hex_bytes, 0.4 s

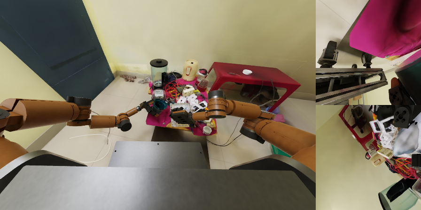R 230 599 474, 50 10 86, 86 -18 -48, 17, tips -92 -77 146, -104 -117 131, -62 -112 132, -37 -90 43, -19 -109 34. L 13 609 463, 64 40 -66, 52 42 75, 44, tips -97 53 164, -120 140 136, -77 139 145, -37 90 41, -18 108 33. Base. Camera 693, 0 74 67, 100 0 0

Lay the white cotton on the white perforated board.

7848007F28058CA86FB747E38028057DC7A787977671189B800800800800800800800800800800800800BF8800800800800800800800800800800800800800800800800800800
